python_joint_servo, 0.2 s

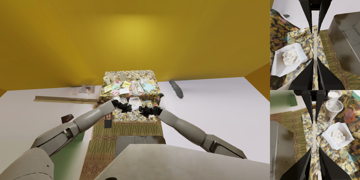R joints -10 -37 53 97 -5 -25 32, 396 1 160, 15 65 -74, 98 -21 1, 22. L joints 22 45 -61 -84 8 -4 53, 415 105 152, -14 -71 -69, -98 20 0, 8. Torso joints -606. Base. Camera 161 59 969, 54 0 -84, 0 -100 0
right.servo_j([-0.169, -0.643, 0.934, 1.685, -0.094, -0.439, 0.558])
right.gripper.move(0.022)
left.servo_j([0.389, 0.790, -1.072, -1.472, 0.137, -0.063, 0.920])
left.gripper.move(0.008)
torso.move(-0.606)
base.move(0.000, 0.000, 0.000)

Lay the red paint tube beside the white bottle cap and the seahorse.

right.servo_j([-0.172, -0.686, 0.913, 1.758, -0.106, -0.488, 0.583])
left.servo_j([0.365, 0.824, -1.060, -1.473, 0.145, -0.063, 0.893])
left.gripper.move(0.003)
